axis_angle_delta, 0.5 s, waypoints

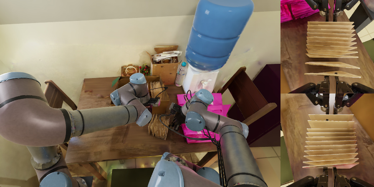R 306 -219 97, -1 37 -93, 92 -36 -15, 11. L 354 -94 97, -24 -20 -95, -92 37 16, 12. Camera -92 -43 897, 64 0 -77, -3 -100 -2

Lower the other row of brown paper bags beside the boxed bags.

right position: 0.0 0.5 1.6; rotation: 0.94 0.01 -0.34 0.3
left position: -0.2 -0.4 1.5; rotation: 0.61 0.58 -0.55 0.1; gripper: 1.2
